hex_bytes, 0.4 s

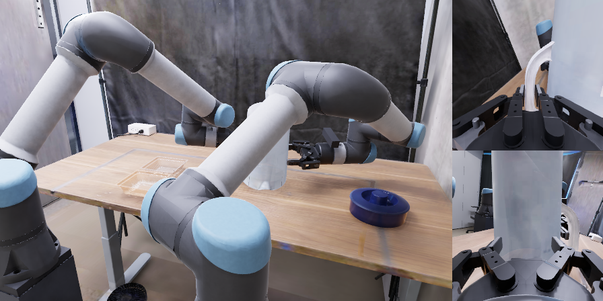R 205 364 968, -100 0 -5, -5 -23 97, 85. L 117 349 1074, 99 11 7, 4 30 -95, 17. Camera 486, 0 34 94, 100 0 0

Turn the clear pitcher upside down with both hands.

7AA7EC8007FF7FF90E00073A8308197DF8106E5FFF
